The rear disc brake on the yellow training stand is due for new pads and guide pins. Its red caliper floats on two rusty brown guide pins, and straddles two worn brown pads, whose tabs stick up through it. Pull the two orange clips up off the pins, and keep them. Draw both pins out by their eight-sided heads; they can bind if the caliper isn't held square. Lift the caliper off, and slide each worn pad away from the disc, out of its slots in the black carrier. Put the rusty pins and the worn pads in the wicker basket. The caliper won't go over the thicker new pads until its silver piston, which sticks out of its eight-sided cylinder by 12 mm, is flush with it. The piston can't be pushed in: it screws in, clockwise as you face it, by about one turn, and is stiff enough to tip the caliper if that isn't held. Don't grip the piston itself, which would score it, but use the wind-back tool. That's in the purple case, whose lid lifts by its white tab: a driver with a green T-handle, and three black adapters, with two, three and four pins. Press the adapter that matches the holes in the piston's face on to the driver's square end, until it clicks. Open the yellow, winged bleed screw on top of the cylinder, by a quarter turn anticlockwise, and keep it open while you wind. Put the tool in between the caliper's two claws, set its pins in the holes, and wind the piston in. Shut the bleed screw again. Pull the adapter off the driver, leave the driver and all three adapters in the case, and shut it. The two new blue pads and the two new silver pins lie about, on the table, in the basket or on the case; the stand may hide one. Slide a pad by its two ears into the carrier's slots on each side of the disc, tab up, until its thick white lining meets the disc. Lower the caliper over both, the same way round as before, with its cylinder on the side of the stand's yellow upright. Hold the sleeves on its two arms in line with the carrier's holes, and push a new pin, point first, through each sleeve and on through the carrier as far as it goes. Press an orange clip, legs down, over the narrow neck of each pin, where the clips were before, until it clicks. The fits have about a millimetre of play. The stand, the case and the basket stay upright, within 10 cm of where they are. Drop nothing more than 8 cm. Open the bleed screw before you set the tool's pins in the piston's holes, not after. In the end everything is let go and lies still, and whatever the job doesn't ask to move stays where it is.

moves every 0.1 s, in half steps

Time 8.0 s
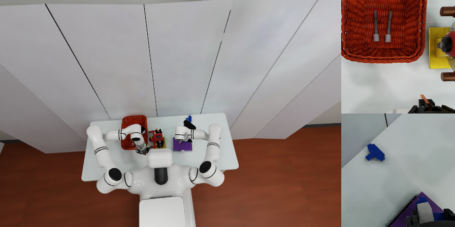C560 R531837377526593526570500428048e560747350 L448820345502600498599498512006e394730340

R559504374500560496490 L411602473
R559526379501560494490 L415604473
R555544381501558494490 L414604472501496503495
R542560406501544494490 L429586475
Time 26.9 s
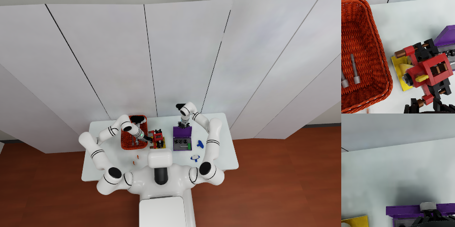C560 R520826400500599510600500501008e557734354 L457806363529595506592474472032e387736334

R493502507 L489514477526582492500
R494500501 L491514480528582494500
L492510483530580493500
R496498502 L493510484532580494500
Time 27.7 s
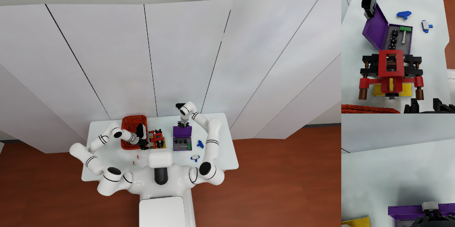C560 R520826401500599510600500501008e556734355 L455810357544590507515500401032e376742322

L508520498
L508514498
L504504498
hold
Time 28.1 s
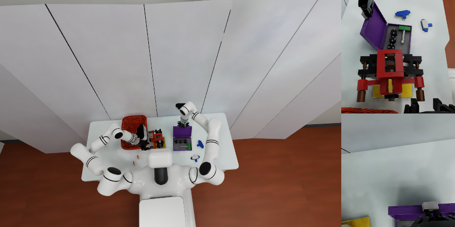C560 R520826401500599510600500501008e556734355 L456812357544590506514500401032e377743322

hold
R501492487
R501484475
R497480470499508502540
R491480473497518505540
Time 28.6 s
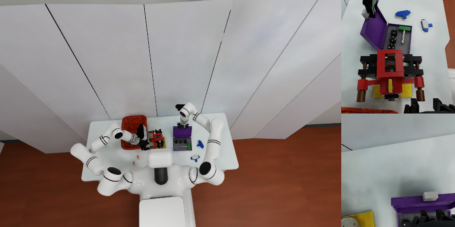C560 R518824397499599510600501499020e559733354 L456812357544590507515500401032e377743322

R466472467493540512540
R448464458491558518523
R423454453486572522511
R413450451480584525500
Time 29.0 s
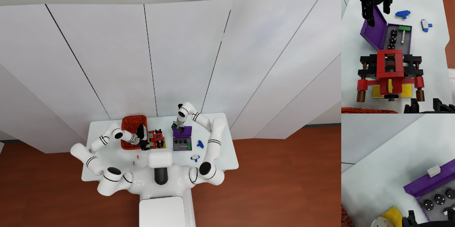C560 R505815388487599505585513450061e559731354 L456812357544590507515500401032e377743322

R396448455475584525500
R388450457473582525500
R393454457470578522500e461510506
R402460456471570517500e465514504
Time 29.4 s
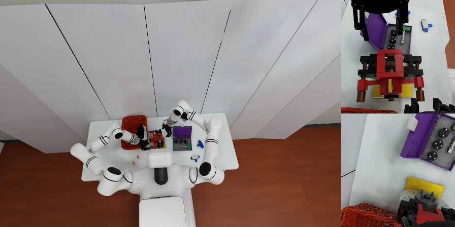C560 R483805380471596498537509408061e553731356 L456812357544590506515500401032e377743322

R429474463477552511500
R449480473483534508500
R471500487490518505500
R481516493496506502500
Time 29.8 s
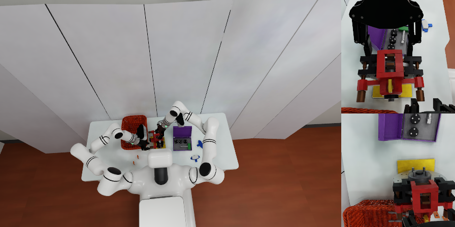C560 R473802375465593495516501401061e549733356 L456812357544590506515500401032e377743322

R495516497
R501508498
R504504500
R503504499
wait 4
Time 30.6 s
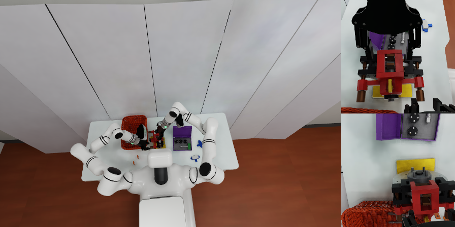C560 R473803375465593495515500401061e548734356 L456812357544590506515500401032e377743322

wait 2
R494516499
R488534497
R482544496
R482544496
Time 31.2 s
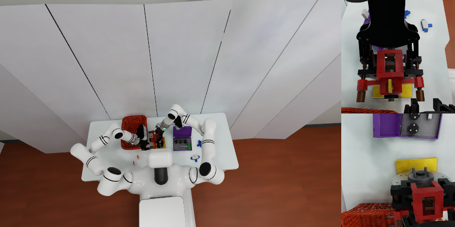C560 R470810375465594495515500401061e546737355 L456812357544590506515500401032e377743322

R483538497
R488532497
R492518497500500500460
R498506499500500500460
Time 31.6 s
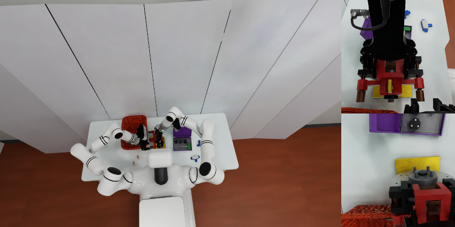C560 R468815374465594495515500401054e544740355 L456812357544590506515500401032e377743322

R499500497498500499460
R498500499498500499460
R498500499500500500460
hold
